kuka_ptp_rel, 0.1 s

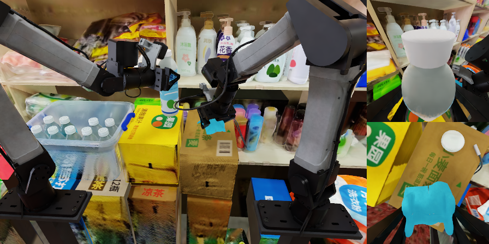R joints 32 98 58 -26 3 7, 326 -112 271, 36 17 -92, 43 -90 0, 66. L joints -39 84 40 32 -2 -1, 353 34 437, 79 -59 -20, -60 -80 0, 61. Camera -319 -54 683, 84 5 -54, 6 -100 0

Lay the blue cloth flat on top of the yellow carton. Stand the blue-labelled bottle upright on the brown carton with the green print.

R: GRIP(60.1)
L: PTP_REL {A1 -0.53, A2 -4.28, A3 -3.00, A4 -1.46, A5 0.42, A6 0.10}
L: GRIP(20.8)
